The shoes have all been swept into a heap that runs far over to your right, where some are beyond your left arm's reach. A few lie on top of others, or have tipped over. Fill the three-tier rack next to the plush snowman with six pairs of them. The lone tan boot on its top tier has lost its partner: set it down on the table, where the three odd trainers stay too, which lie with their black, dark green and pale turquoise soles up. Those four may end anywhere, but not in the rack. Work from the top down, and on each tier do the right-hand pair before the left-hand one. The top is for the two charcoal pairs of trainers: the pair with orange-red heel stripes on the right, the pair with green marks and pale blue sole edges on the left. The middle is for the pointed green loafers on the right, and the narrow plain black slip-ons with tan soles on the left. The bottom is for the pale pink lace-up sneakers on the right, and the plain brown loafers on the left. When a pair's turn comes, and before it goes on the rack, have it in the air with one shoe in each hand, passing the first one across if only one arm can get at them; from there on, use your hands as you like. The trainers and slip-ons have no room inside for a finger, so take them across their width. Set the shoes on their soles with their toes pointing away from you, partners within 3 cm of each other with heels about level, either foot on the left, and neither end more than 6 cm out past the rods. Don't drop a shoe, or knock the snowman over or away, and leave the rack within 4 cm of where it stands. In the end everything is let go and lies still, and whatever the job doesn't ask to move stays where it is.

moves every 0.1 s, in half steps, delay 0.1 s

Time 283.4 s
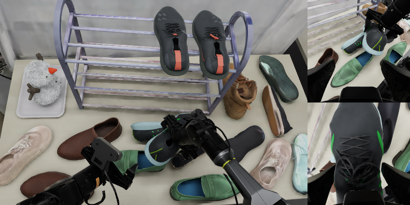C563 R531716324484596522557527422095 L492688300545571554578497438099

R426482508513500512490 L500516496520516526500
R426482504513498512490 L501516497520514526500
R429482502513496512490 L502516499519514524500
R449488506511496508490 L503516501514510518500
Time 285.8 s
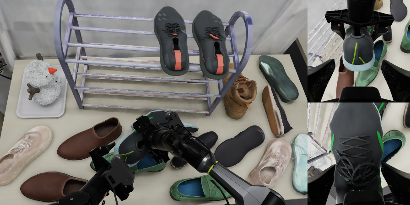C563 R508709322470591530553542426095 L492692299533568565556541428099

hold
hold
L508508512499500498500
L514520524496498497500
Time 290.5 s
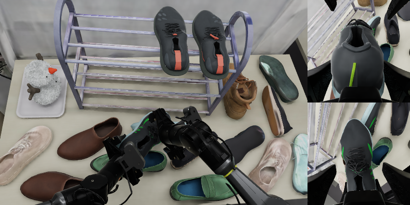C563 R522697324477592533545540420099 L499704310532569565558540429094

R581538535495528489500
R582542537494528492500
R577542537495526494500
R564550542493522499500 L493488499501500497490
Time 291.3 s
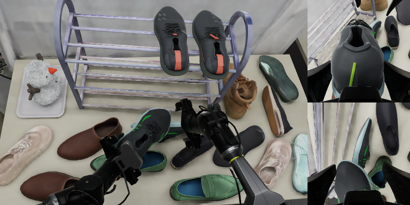C563 R542711337485594531525534409099 L497698310535565567561539431094

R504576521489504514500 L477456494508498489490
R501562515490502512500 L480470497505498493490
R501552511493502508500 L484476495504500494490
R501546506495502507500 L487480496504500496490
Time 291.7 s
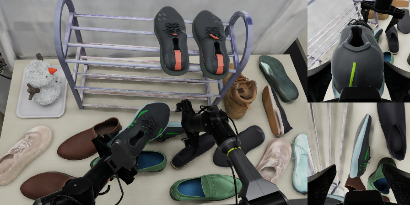C563 R542720340479594527521531407099 L494690309539560570564537433094

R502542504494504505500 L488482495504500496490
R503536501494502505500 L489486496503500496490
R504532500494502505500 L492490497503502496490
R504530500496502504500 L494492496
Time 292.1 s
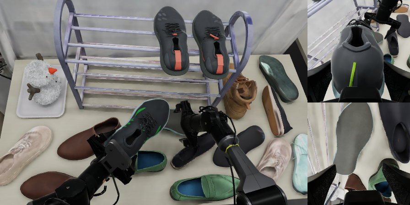C563 R542725341475593526519531407099 L492686309541557571566536434094

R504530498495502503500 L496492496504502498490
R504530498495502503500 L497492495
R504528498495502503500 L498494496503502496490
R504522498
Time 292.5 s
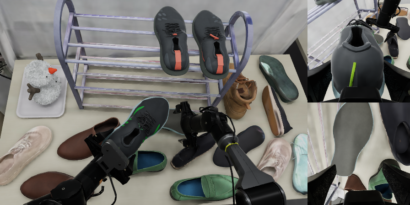C563 R542728341473593525518530406099 L491684309542555572566536434094

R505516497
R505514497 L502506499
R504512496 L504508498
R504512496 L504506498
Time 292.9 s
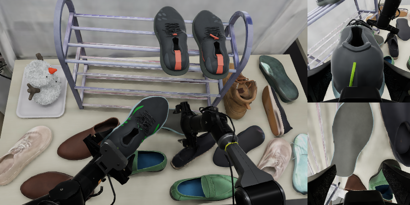C563 R541728341473593525518530406099 L491684309542555572566536434094

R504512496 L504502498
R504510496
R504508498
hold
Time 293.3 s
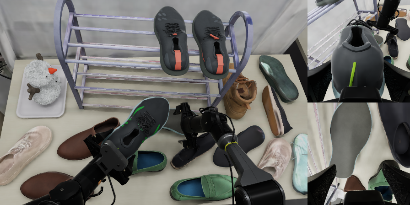C563 R542730341473594523518529406099 L491684308543554572566536434094

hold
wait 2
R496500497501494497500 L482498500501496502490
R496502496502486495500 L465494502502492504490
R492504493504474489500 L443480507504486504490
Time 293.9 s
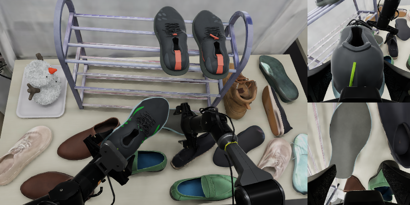C563 R542730341473594523519529406099 L490683308543554573567536434094

R488506490504466487500 L425470511506482504490
R487506488505462484500 L429452518510480497490
R487506488505460484500 L442440523512480492490
R491502491503466487500 L461448520509486491490
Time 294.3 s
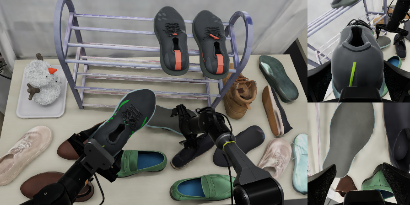C563 R541732339476595521537529412099 L480677310536550579573537443094

R491500491503466487500 L480436532511486486490
R489500492503462485500 L491428545512486483490
R489498492504466487500 L500436540510488484490
R489500492504464487500 L510446551508490485490
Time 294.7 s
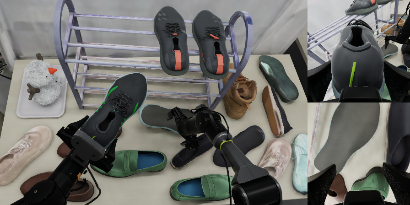C563 R540733337478596519554528421099 L476666315534541584581534451094

R489500492503460485500 L516452562507488483490
R487500491505454484500 L513468547505492488490
R489500492504450482500 L509482527504496494490
R489500492504450482500 L508492512
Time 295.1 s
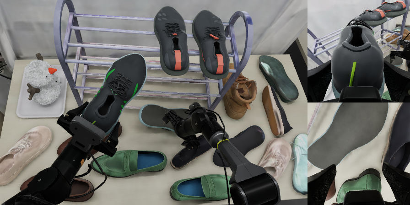C563 R538734336481597516572525435099 L478661322533537587585529456094

R489500492504450482500 L506496508
R489500492505450484500 L505496506
R490500494507450483500 L505496506
R491498496507450483500 L504496504
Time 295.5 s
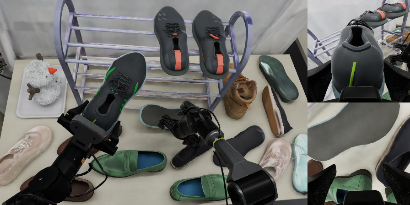C563 R537736334485598514588520457099 L478661323532537587585529456094

R492498497504450482500 L504498503
R492498497504450482500
R494498496504450482500
R495498498504450482500
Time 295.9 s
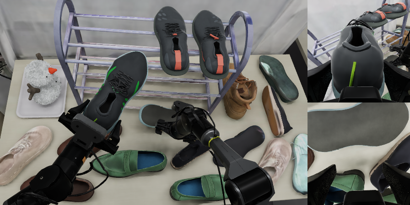C563 R536737333489598514598513483099 L479661323532536587585529456094

R494496501505450484500
R494496501505450484500
R494494501504450482500
R495494503504452482500
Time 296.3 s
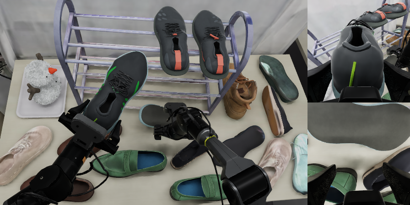C563 R536737333493599513599505510099 L479661323532536587585529456094

R496494504504452482500
R496494506504454482500
R496494509504454482500
R496494509505456484500
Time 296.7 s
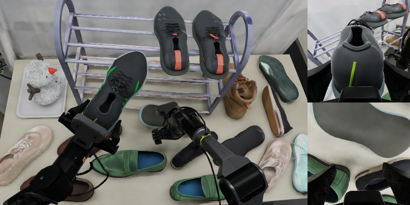C563 R536738333498599514594497535099 L479661323532536587585529456094

R496492511503456485500
R496492511503458485500
R497492513504458482500
R498492514504460482500
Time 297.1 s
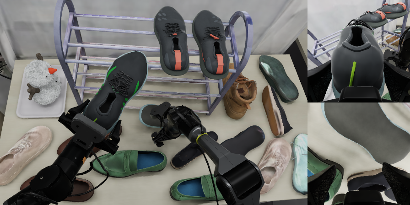C563 R536738334502599516583490555099 L479661323532536587585529456094

R497492517504460482500
R498490519504460482500
R497488521504458482500
R499488525504456482500
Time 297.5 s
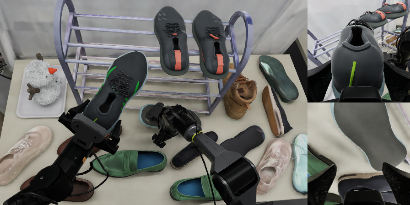C563 R536738337507598518567482572099 L479661323532536587585529456094

R499488530506456481500
R499486534507456478500
R500484536507456478500
R500484536505460479500
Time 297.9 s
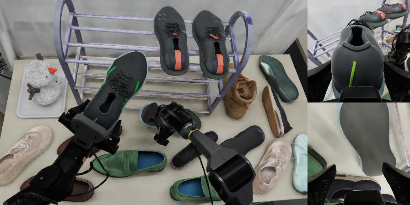C563 R536738342511597523546475585099 L479661323532536587585529456094

R500484531504466482500
R501486524504474487500
R499486521505478488500
R499486521505482488500
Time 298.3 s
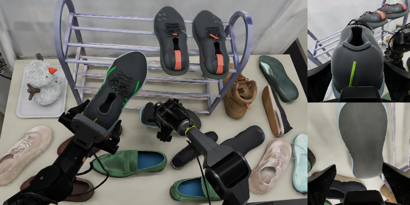C563 R537737346514596526530471591099 L479661323532536587585529456094

R497486520505484488500
R497486520504484491500
R497484517504484489500
R499486512503488492500
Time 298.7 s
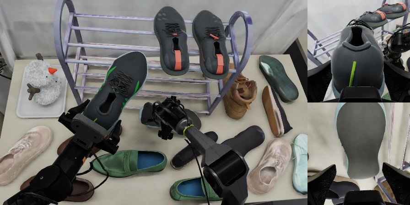C563 R537737349516595528520469593099 L479661323532536587585529456094

R500488509502494495500
R498488505
R499488503
R499488503
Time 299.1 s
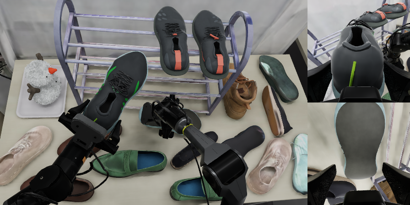C563 R537736350516594529517469593099 L479661323532536587585529456094

R499488503
R499490503
R498494501
hold
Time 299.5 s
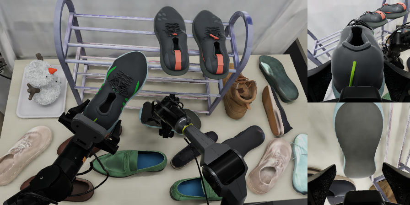C563 R537735350517594529517468593099 L479661323532536587585529456094

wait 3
R499514507
R498530514
R499546521
R498558523
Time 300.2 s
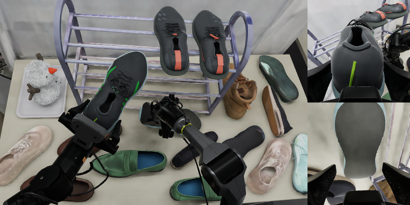C563 R537738351518594528515469594099 L479661323532536587585529456094

R502560526
R507562523
R510558520
R511556517
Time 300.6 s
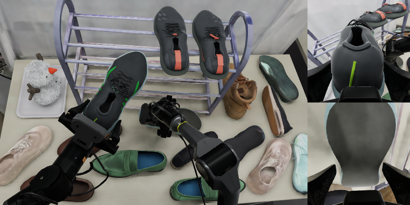C563 R537746354518594529515469594100 L479661323532536587585529456094

R511546517
R510542515
R510542515501502502460
R510542515501502502460
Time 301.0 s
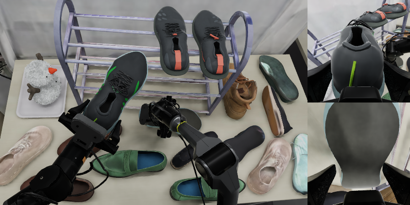C563 R537746354518594529515469594100 L479661323532536587585529456094

R510542515501502502460
R510542515
R510542515
R510524515
R510508515
R512486510
R512466505
R512468505
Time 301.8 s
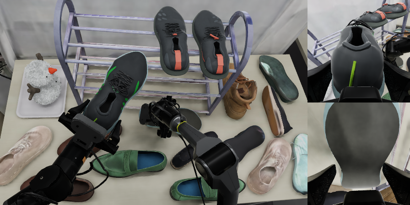C563 R537746354518594528515469594100 L479661323532536587585529456094

R508454503
R504446498
R502442495504502504490
R500450496504500504490
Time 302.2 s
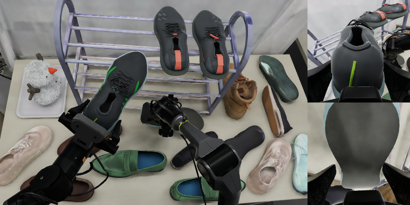C563 R539742352519595526516471594100 L479661323532536587585529456094

R496450502507500505490
R496454504507500505490
R496458504507500505490
R496460504507500505490
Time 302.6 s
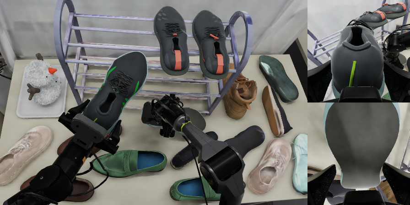C563 R539737351519595526516471594100 L479661323532536587585529456094

R496460504507500505490
R496460504506500504490
R496464502506500504490
R498472501506500504490
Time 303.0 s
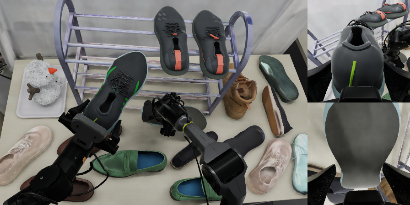C563 R539734351519594527517470594100 L479661323532536587585529456094

R496480502
R497484504
R497486504
R499486503
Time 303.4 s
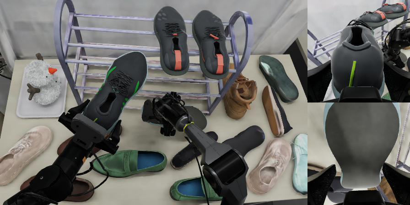C563 R539732351518594528516469594100 L479661323532536587585529456094

R499488503
R499492503
hold
hold
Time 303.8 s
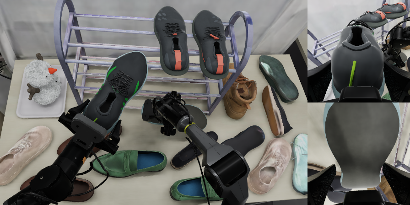C563 R539731351518594529517468593100 L479661323532536587585529456094

hold
L508488516498496496490
L516478532497492495490
L524470551496486493490
L527468562495482491490
L523476558495484491490
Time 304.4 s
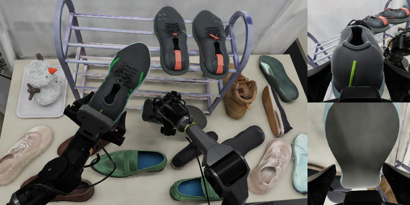C563 R539731351518594529517468593100 L483656330529535589588527461094

L522480561495482489490
L523482567495482489490
L524482573494480488490
L522490579494478488490
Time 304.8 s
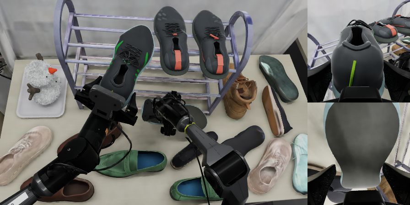C563 R539731351518594529517468593100 L489652342522535591593522469094

L520498580494478488490
L518502580494476488490
L514510580494476488490
L509516580494476488490
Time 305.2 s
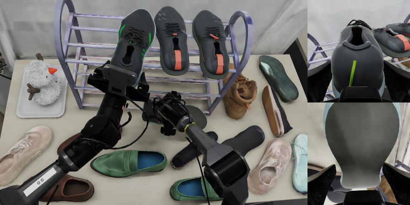C563 R539731351518594529517468593100 L494652356513536592597515481094

L506518573495478489490
L503526572495478489490
L502532571494478488490
L498522546495486491490
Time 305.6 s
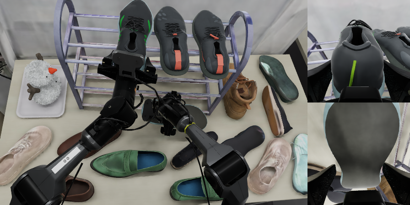C563 R539731351518594529517468593100 L496657369503538592599509493094

L496522531496488493490
L495518525497490495490
L495514516499494494490
L492514511
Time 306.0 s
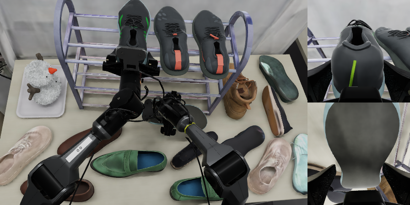C563 R539731351518594529517468593100 L497662374500540592600506498094

L493514504
L496516500
L497516499
L496518497
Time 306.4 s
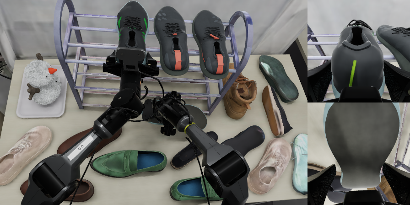C563 R539731351518594529517468593100 L496664375499540592600505499094

L496518497
L496516497
L496516496496498500514
L496518496496498500508
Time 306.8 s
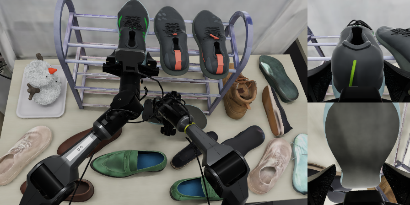C563 R539731351518594529517468593100 L496664375500538593600505498094

L496518496496498500506
L496518496
L496516497
L496510497
